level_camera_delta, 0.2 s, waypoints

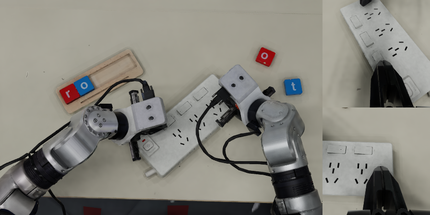R 124 907 280, -47 73 49, 72 -1 70, 0. L 1 907 221, 72 68 15, 20 1 -98, 0. Camera 943, 0 96 27, 100 0 0

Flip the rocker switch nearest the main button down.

R502484503495502500500 L498488500500500500500
